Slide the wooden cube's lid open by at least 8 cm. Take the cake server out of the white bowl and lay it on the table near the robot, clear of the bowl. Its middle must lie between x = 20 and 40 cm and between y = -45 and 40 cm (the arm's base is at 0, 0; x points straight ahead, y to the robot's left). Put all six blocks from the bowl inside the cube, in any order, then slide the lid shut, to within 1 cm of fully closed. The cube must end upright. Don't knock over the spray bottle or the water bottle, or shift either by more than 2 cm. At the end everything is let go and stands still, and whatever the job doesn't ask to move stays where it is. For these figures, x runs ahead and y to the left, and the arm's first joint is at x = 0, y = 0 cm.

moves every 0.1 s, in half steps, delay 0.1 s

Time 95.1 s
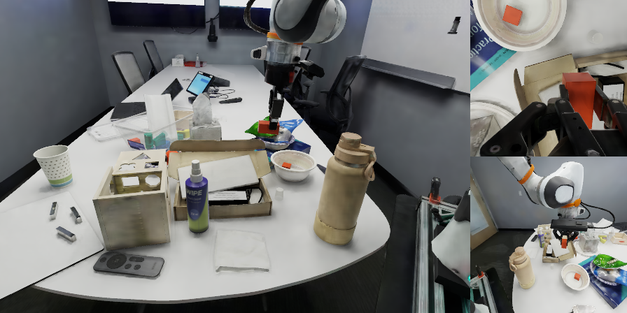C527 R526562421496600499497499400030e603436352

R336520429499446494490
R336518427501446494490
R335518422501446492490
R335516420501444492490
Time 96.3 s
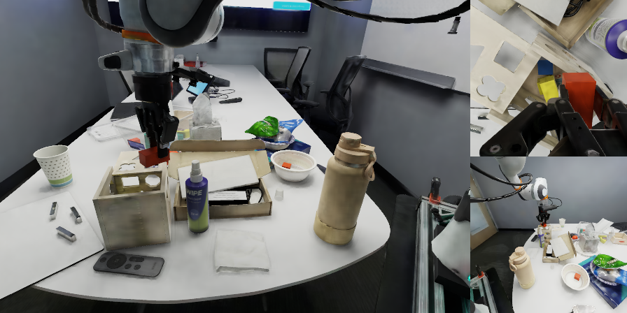C527 R456563374497600499574501432030e570454359

R407526476503476494490
R441524498503486494490
R464520510503492494490
R479516515505496495490
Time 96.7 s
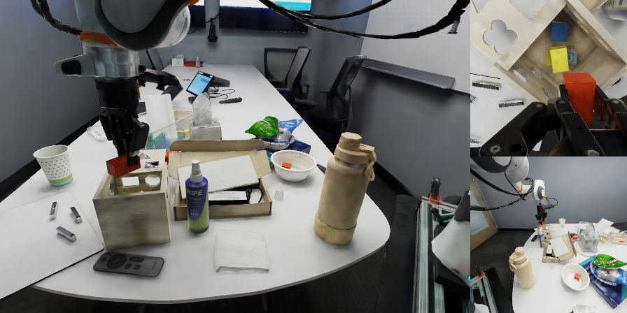C527 R444564368497600498582501442030e561463359

R487514514505498493490
R490514510505500493490
R492516509505500495490
R491514506
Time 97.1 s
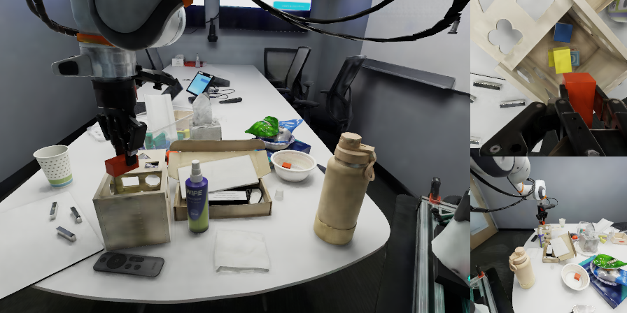C527 R443564369499600498583500444030e559465359

R493512505
R495504503
hold
R500496502
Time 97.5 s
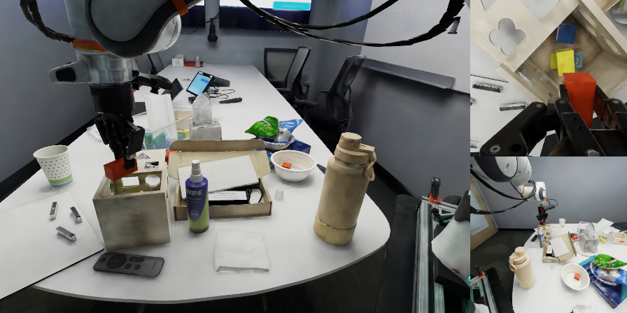C527 R442567369500600499583500444030e557467359

R502496502
R504498503
R504500503
R504500501
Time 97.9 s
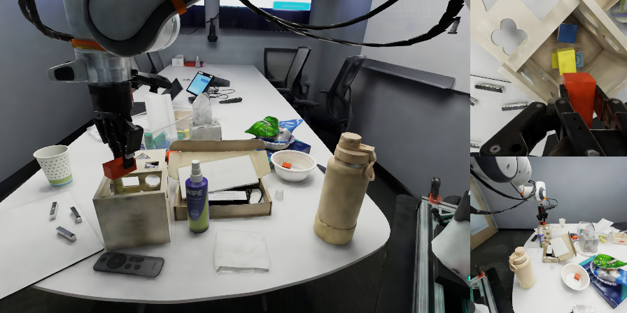C527 R442566369500600500582500443030e557467359

R504498501
R504498499
R504498499
R504498499
R506510499
R508524501
R508558501
R506588501
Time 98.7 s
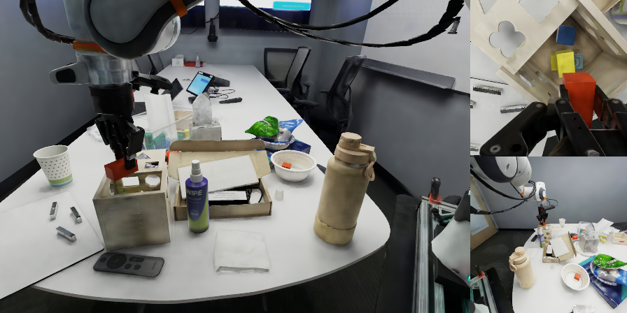C527 R443568370501600500582499443030e557468359

R498602500
R494604499
R490586496
R490568498
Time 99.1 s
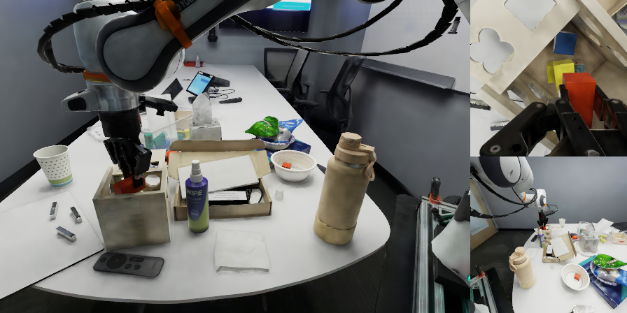C527 R445581370502600500582499443030e555471360

R488552498
R490542498
R490530498
R490520498
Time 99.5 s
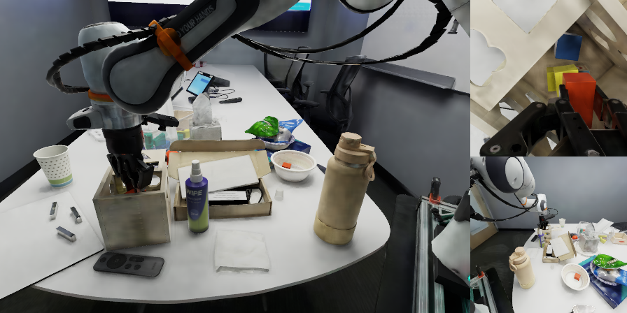C527 R445588370502600500582498443030e553474361

R490512498
R492510499
R494508497500500502514
R496506497500500502509
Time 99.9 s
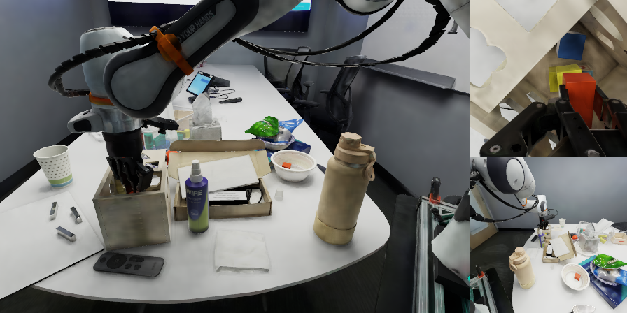C527 R444589370501600500582500443030e553475361

R498504500500500500509
hold
hold
hold
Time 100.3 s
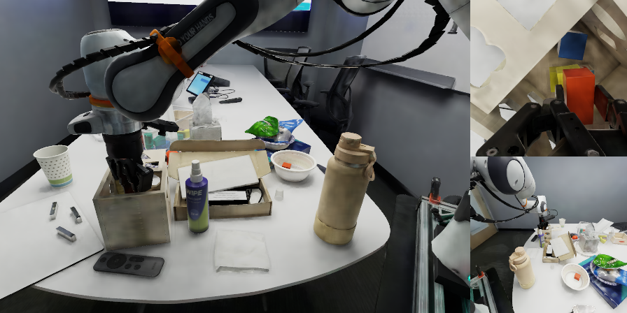C527 R444590370500600500582500443038e553475361

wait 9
R500486500
R502472498
R504430499
R509392497
R524356504
R538336513
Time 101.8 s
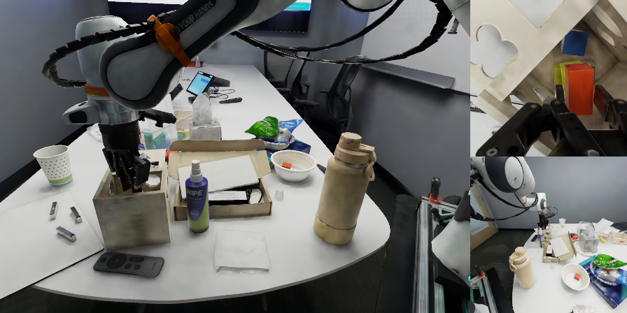C527 R442583371500600501582501443038e554473360

R576366540498496498500
R609404562499494496500
R646458582499492494500
R667492590499490494500
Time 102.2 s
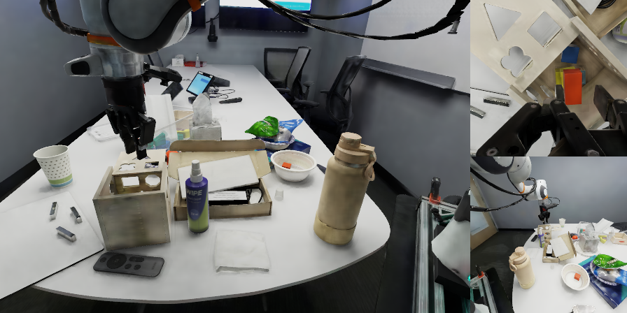C527 R448563379500600505582503443038e562462360

R675510592499488494500
R675512592500488498500
R675510590500488498500
R675508590502488498500
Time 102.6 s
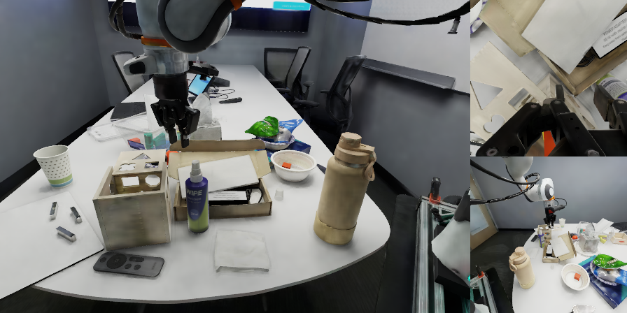C527 R469565396504600507584500446038e574453363

R676508588502488500500
R674510587504488501500
R674516583504490501500
R673520581504490501500
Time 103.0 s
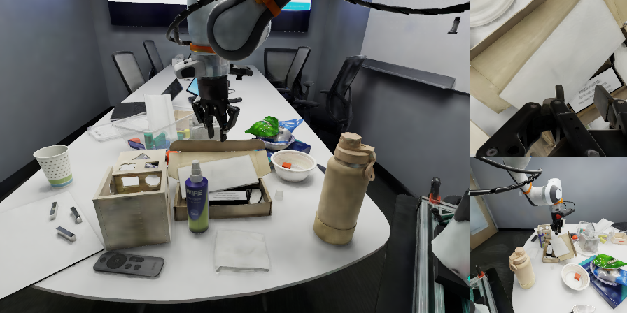C527 R492568413506599510586500450038e584446364

R671526579504488499500
R671532577506488499500
R670538574506488499500
R668542570506488499500
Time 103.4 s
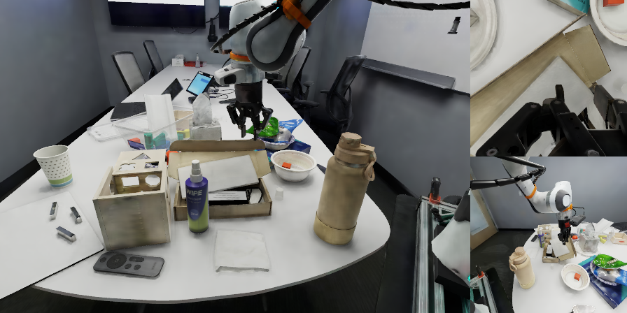C527 R516573428508599513588499452038e592443364

R656544560506488499500
R644542550506488499500
R611532530504490501500
R581520512504490503500
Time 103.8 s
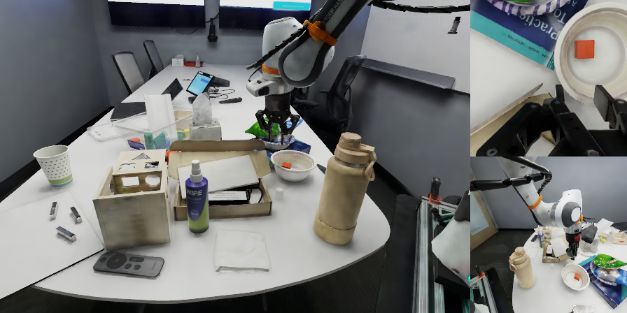C527 R538581440509598516589499455038e597442366

R547508500502492502500
R528498493502494502500
R516494491502494502500
R514492492502494502500
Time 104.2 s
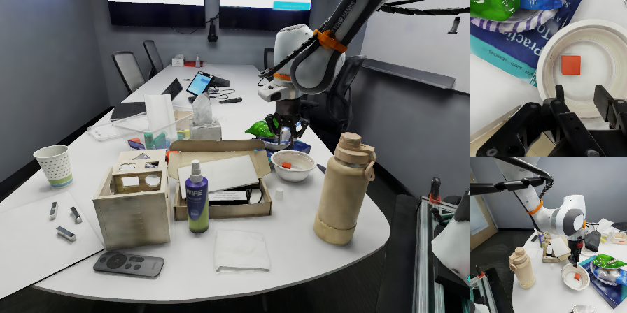C527 R544584441510598517590499457038e598442367

R514492492
R514492490
R514492492
R513494496
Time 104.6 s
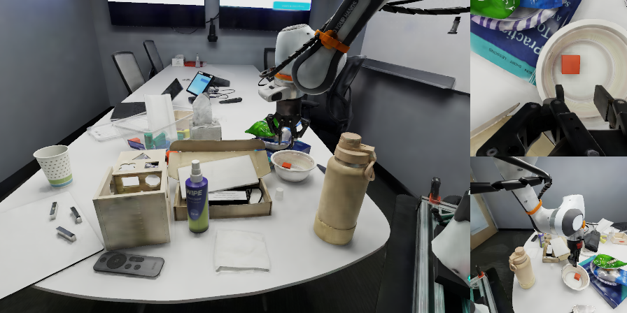C527 R545583441509598517591499458038e599442367

R509496497
hold
hold
R496502501
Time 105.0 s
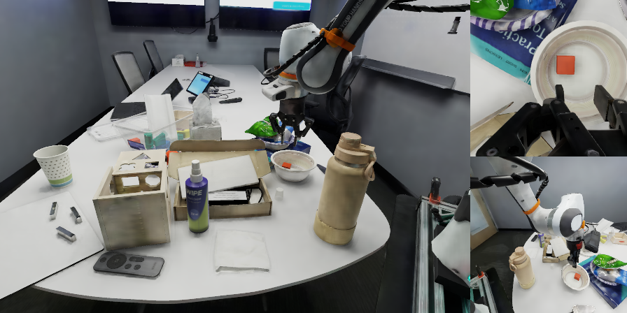C527 R547582440508598518591500459038e600441365

R496502501
R496502501
R496502501
R496502501
R496502501
R496502501
R496502501
R495518505
R497534508
R497570516500498502500
R500602524500496500500
R505614529
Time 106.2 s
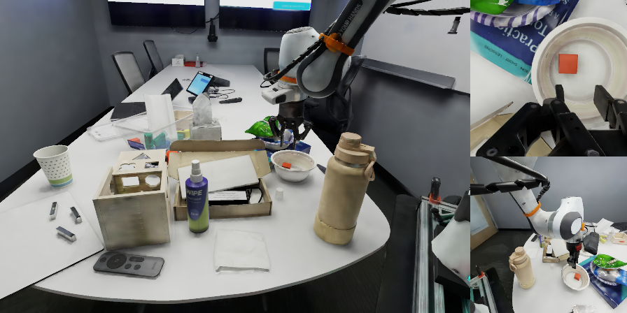C527 R546587440507598517592500461038e598442368

R505612527
R502594525
R500576522
R499560518
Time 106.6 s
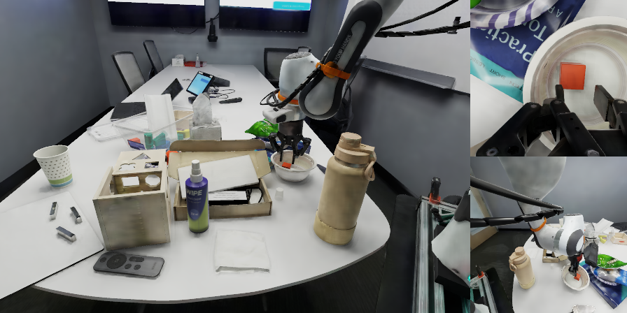C527 R548601442507598516592500462038e593449378

R497550516
R498534512
R499520508
R499510506
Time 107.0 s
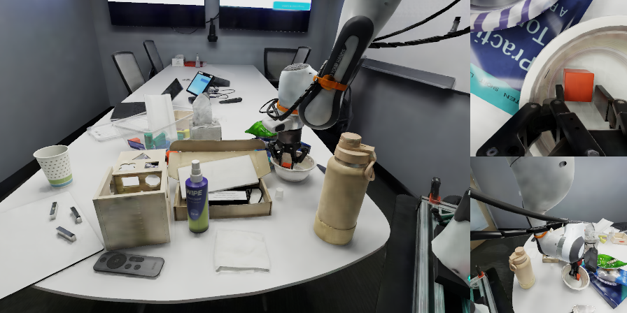C527 R548608444507598516592500462038e590454382

R501506504
R501504504502500498462
R501504504502502498462
R501504504502502498465
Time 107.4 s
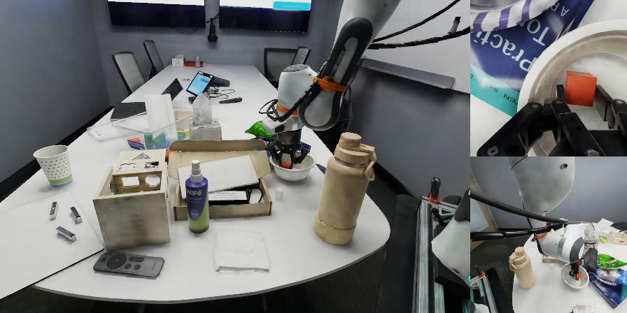C527 R548608444507598516592500462032e590454383

R501504504502502498472
R501504504502502498472
R499504504502500498472
R500504502
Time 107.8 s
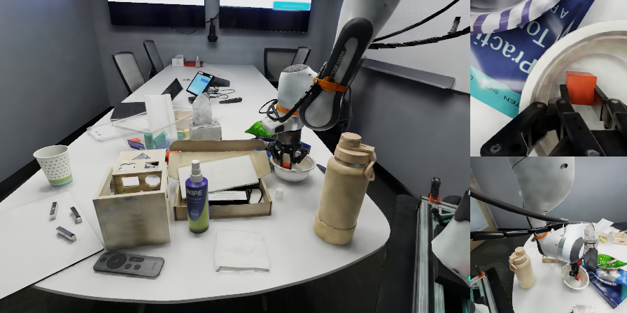C527 R548608444507598517592500462029e590454383

R500504500
R500504500
R500504500
R500504500
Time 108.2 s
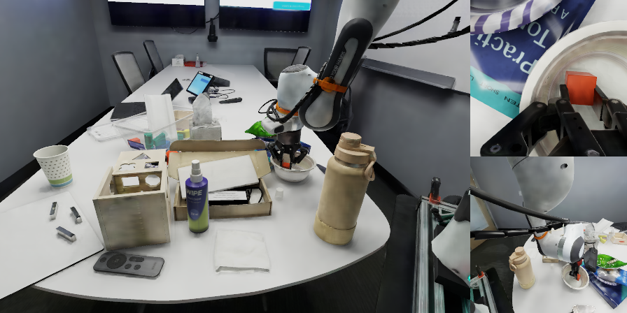C527 R548608444507598518592500462029e589454382

R500504500
R500504500
R500504500
R500504500
R500504500
R500504500
R500504500
R500504500
R500504500
R500504500
R500504500
R500504500
R500490498
R501476496
R501444492
R502412490
R504360487
R512318480
R500294464498500498490
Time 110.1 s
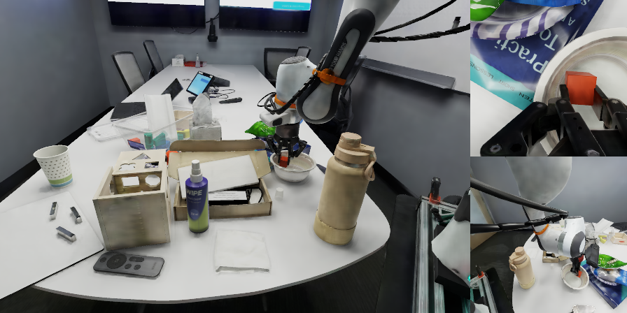C527 R545600446506598519592501461029e592450378

R487288445499502496490
R452320416499504496490
R421356395499504496490
R391410379499506494490
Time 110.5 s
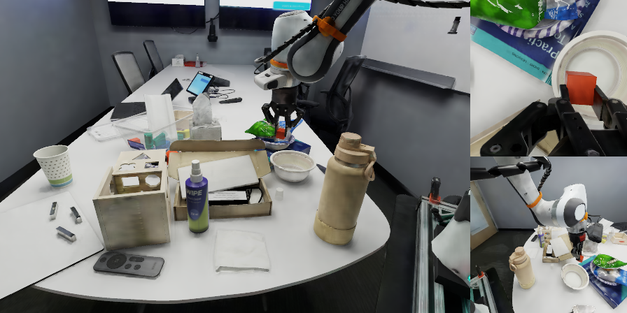C527 R538573443507598521591502459029e600440363

R371448376499510494490
R363476379499514494490
R359488388499514492490
R360496396502514490490
